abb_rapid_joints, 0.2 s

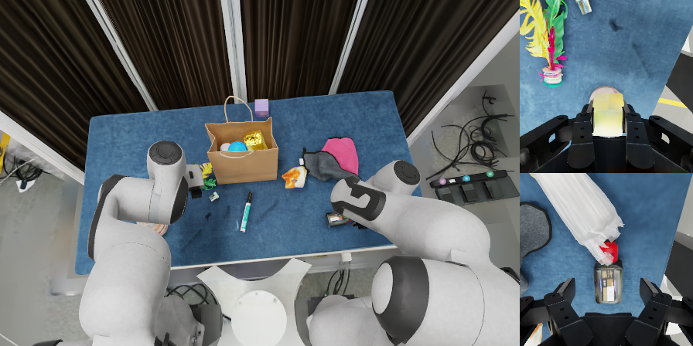R joints 9 -8 -28 -166 12 154 10, 320 -329 88, -2 17 -99, -99 -11 0, 74. L joints 25 -23 -37 -159 -2 135 25, 353 233 177, -6 21 -97, -97 -23 1, 27. Camera 54 -29 1165, 36 -1 -93, -6 -100 -1
T_ROB_R: MoveAbsJ [9.4,-7.6,-27.5,-165.6,12.1,154.4,9.9], vmax, fine, tool0;
T_ROB_R: g_MoveTo 73.6;
T_ROB_L: MoveAbsJ [25.4,-22.8,-36.6,-158.6,-2.2,134.7,25.4], vmax, fine, tool0;
T_ROB_L: g_MoveTo 26.8;

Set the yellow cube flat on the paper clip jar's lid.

T_ROB_R: MoveAbsJ [9.6,-7.3,-27.7,-165.2,12.8,153.6,8.7], vmax, fine, tool0;
T_ROB_R: g_MoveTo 73.5;
T_ROB_L: MoveAbsJ [32.5,-25.3,-32.1,-161.2,-0.3,134.6,26.6], vmax, fine, tool0;
T_ROB_L: g_MoveTo 0.3;
